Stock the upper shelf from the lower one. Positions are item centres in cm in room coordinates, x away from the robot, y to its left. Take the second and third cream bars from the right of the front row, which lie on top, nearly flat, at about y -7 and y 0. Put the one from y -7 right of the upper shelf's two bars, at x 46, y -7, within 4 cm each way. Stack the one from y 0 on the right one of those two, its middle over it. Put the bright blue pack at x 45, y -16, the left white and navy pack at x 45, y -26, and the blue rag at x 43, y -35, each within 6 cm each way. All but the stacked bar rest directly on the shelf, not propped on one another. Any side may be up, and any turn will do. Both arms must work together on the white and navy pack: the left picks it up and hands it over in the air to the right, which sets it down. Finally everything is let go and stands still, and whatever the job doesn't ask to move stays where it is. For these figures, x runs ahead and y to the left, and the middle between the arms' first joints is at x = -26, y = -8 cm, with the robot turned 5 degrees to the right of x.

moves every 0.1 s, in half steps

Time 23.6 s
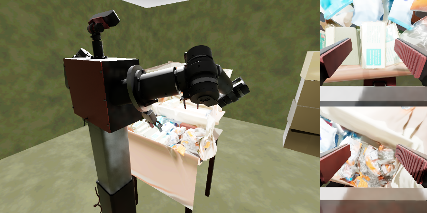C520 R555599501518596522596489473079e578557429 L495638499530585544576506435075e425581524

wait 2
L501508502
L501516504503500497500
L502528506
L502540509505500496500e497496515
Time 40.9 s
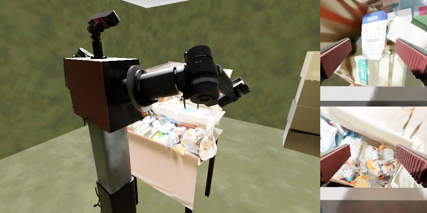C520 R555599501518596522596489473079e578557429 L474630542505584554577531444077e418570551

hold
L498508501
L495516504
L492526506502500499500
L488534507503502497500
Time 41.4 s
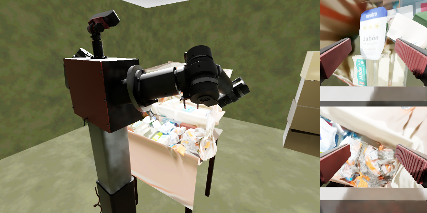C520 R555599501518596522596489473079e578557429 L473634543506584554577531444077e416572552

L488534510
L491532511
L493526511
L494524508
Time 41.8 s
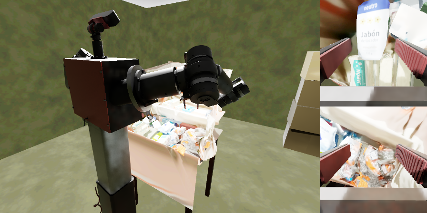C520 R555599501518596522596489473079e578557429 L472640544507584555576531443077e412573553

L497516505
L498510504
L500504503502500499494e493510495
L498502501500500500494e495510494
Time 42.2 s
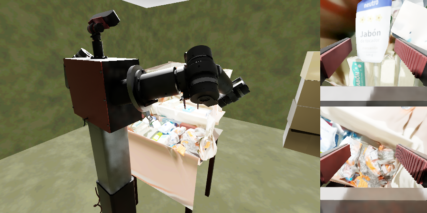C520 R555599501518596522596489473079e578557429 L471642545508583555576531443074e411574553

L499502498500500500488
L500500500500500500488
L500500500500500500488
L500500500500500500488
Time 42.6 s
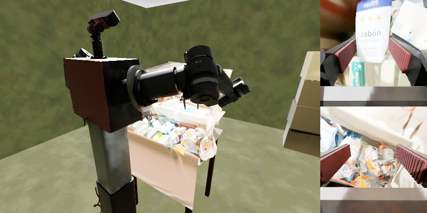C520 R555599501518596522596489473079e578557429 L471642545508583555576530443057e410575553

L500500500500500500488
L500500500500500500488
L500500500500500500494
L500492497500500500494
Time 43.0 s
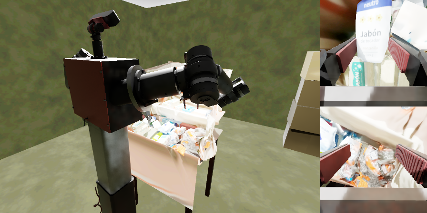C520 R555599501518596522596489473079e578557429 L471642545508583555576531443056e411575553

L502484496500500500494
R496498501500496500500 L504464489498504501504
R490498501501492502500 L509446482497506500500
R480496501503486503500 L516438476494518500500
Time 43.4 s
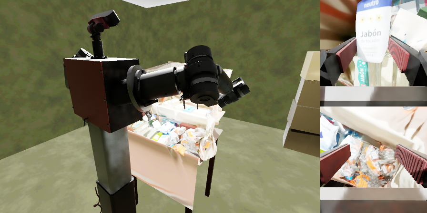C520 R553599501516596523597489477079e579557429 L472634542509584553573530439056e412573554

R473494505505480503500 L524434472490532501500
R464492507507474505500 L527442467483544499500
R457492505508468506500 L528450468480552498500e462484542
R455490506508468506500 L530456470480556498500e454488541
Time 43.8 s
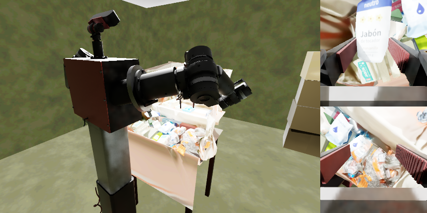C520 R545597502507595530600494498079e580559427 L478623535525590537546523414056e409568560

R455492506508468506500 L530458470480556498500
R455492506508468506500 L533462475485558497500
R456492503508468506500 L539464478485558494500
R456490503508468506500e517500486 L543468477486558496500e458490528
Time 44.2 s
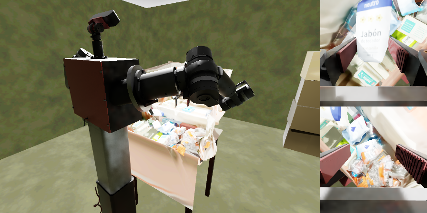C520 R535595503494593536598497522079e582560425 L485615528537592511502511401056e400563569

R455490506509468508500e517498486 L546472480488558495500e467496517
R457490505509468508500 L546474477486556493500
R456492503508468506500 L547474479488556495500
R455492506508468506500 L547474479488556495500
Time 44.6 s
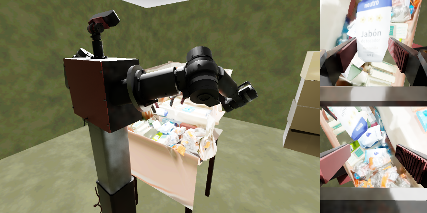C520 R525593504480590539589499546079e584561422 L495610522539591485456504410055e396561573

R455492506508468506500 L549474477488556495500
R461492504505474506500 L546476483489550496500
R467492501505478506500 L540476482489542496500
R476494502504484505500 L528482484493530498500e538496486
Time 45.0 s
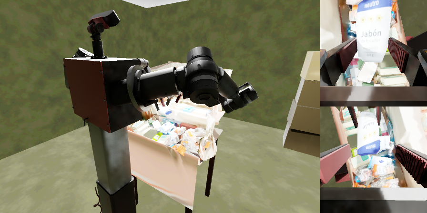C520 R518591505470587538578500562079e584561421 L503606520533588465427501431055e402557573

R486498502501490502500 L519490492494518500500e528500487
R493498501 L509494495497508500500
L503496497
hold
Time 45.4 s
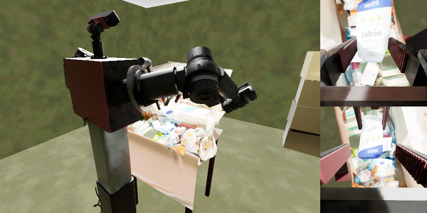C520 R517591505468587537576500565079e584562422 L505605519531587462423499436055e405557571

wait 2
R497508503
R495516504
R489532509
R485544513501500502500
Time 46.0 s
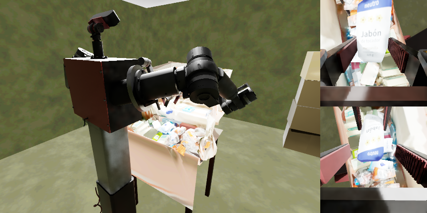C520 R515595507468587538576500565079e583563421 L505605519531587462423499436055e405557571

R483548514
R485546513
R486538512
R489532512
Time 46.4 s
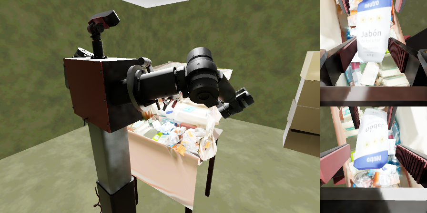C520 R512603510467587538576500565079e580568419 L505605519531587462423499436055e405557571

R492522509
R495512504
R497506503500498500494
R498502501500498500494
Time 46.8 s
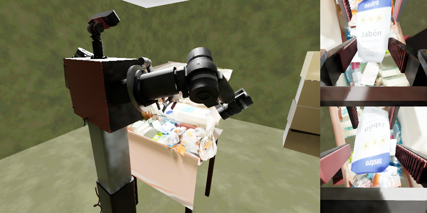C520 R511606511467587538576500565076e579569419 L505605519531587462423499436055e405557571

R500502500500500500488
R500500500500500500488
R500500500500500500488
R501500502500500500488
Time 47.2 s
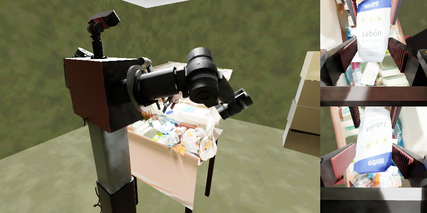C520 R511606510467587537575500566062e579569419 L505605519531587462424499435055e405557571

R501500502500500500488
R500500500500500500494
R500500500500500500494 L499500498500500500524
R500500500502500499494 L499498498500500500524
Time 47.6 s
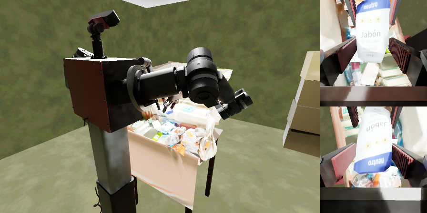C520 R511606511467587538575500566061e579569419 L505605519531587462424499436065e405557571

R500500500500500500504 L498496501500500500519
L498494504500500500505
L491478511
L487462516
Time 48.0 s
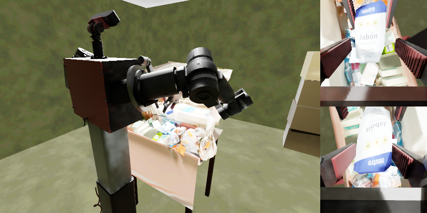C520 R511607511467587538575500566061e579569419 L504601519531587461423499436077e405555572

R506498500500506500500 L472454526503494503500
R511498501499514498500 L458450530504490505500
R523494502497526497500 L436464536506484508500
R532492504496538495500 L420482536509478514500
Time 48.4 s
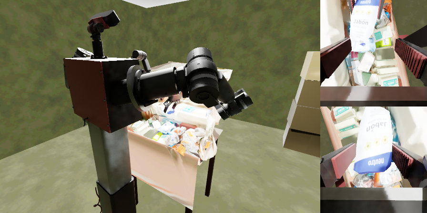C520 R515606511474588541585501552061e579569420 L494593525530589467430497429077e400551576

R539490503495546494500 L418498533510476515500
R546486505495552494500e490484522 L422510529510478512500
R549486509496554495500e487484524 L444510521508484509500e475508505
R552486512498554494500 L465508514505490506500e489510499
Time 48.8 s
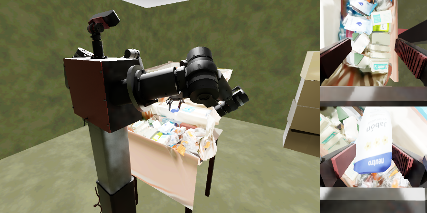C520 R525604512494590544599500514061e576567424 L480594530526594477441497419077e394550579

R558490516499554496500 L484504506
R563492523502554496500 L494500502
R571496529503556497500
R574498532505556496500
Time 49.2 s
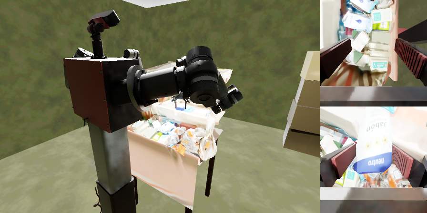C520 R540602517515589543596498472061e571565429 L479594530526594477442497419077e393551579

R576500535505554496500
R576500535506554498500
R580506545506546498500
R582512554505536496500
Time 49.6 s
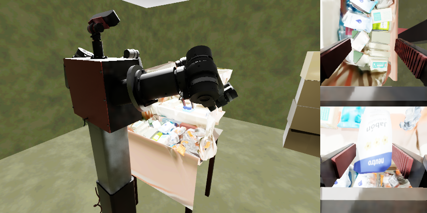C520 R557604525532587538580497439061e567563433 L478594530526594477442496419077e393551579

R589518569505526493500
R593526576505516491500
R583526574505510491500
R574528563502508493500
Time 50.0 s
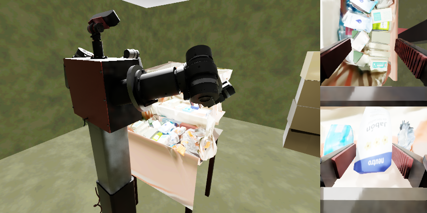C520 R575609541541584537572496430061e564560436 L478594530526594477442496419077e393551579

R550518544502506496500
R532512525
R514504514 Le506508495
R504500505 Le506508495
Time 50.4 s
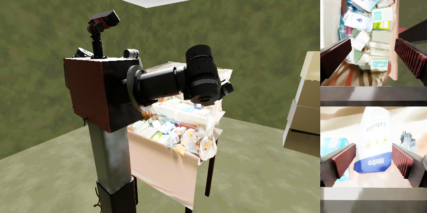C520 R581611546543583536570495429061e563557438 L478594531526594478442497418077e393551579

hold
hold
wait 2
R503506503
R504514505
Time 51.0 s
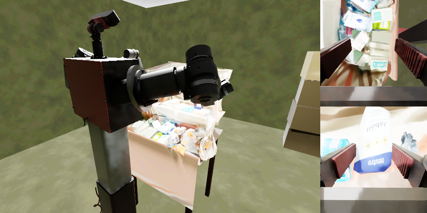C520 R581611547543583537570495429061e563557438 L478594531526594478442497418077e394552579

R506528510498500501500
R507542512495502504500
R505540509
R504534507
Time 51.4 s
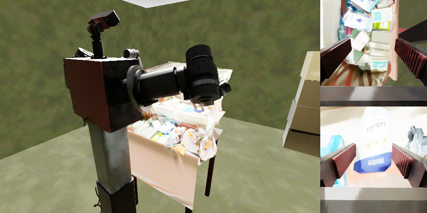C520 R582619548542584534570495428061e561557439 L478594531526594478442497418077e394552579

R501522504
R500512500
R500504500500498500514
R500504500500498500511
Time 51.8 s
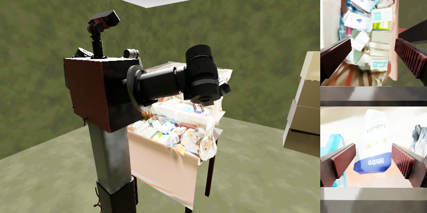C520 R582621549541584535570495429066e560558439 L478594531526594478442497418077e394552579

R500502500500500500508
hold
hold
hold
R499490496
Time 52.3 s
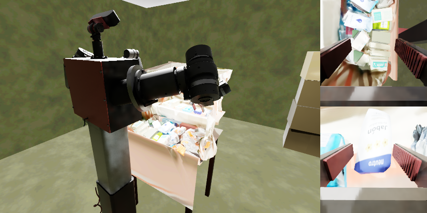C520 R582621549541584535570495429071e560558439 L478594531526594478442497418077e394552579

R494480492
R483462483
R478446474
R464438460503496500500
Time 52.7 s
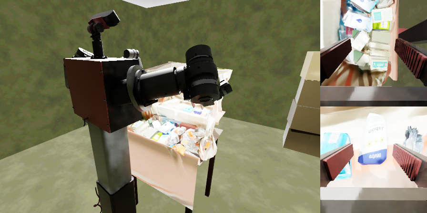C520 R577612545541584536571496430071e562558438 L478594531526594478442497418077e394552579

R453434448506494498500
R441438440507492496500
R436448431509490498500
R439454436510490497500
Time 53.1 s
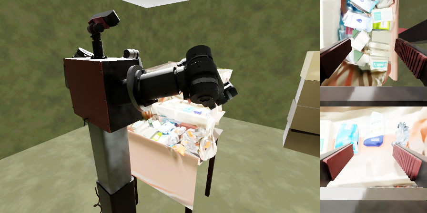C520 R565599532540581543574499433071e567562433 L478594531526594478442497418077e394552579

R448464442507492496500
R462472461506494498500
R475482477
R490494488
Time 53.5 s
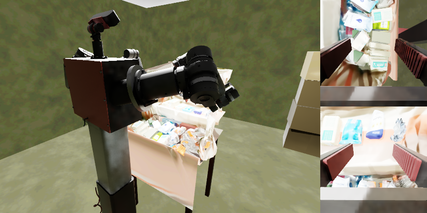C520 R559594524540579547576500436071e568564431 L478594531526594478442497418077e394552579

R497500497
hold
hold
hold
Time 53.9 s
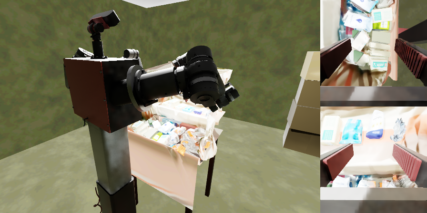C520 R559594524540579547576500436071e568564431 L478594531526594478442497418077e394552579

hold
hold
hold
hold
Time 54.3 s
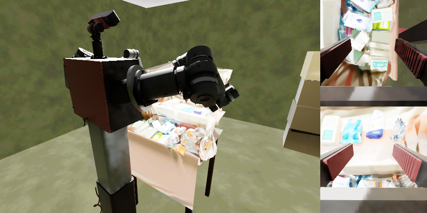C520 R559594524540579547576500436071e568564431 L478594531526594478442497418077e394552579

hold
hold
hold
hold
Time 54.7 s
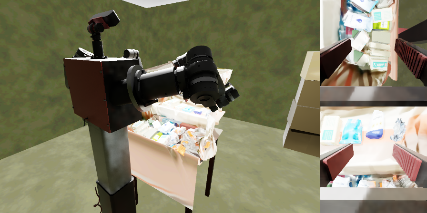C520 R559594524540579547576500436071e568564431 L478594531526594478442497418077e394552579

done
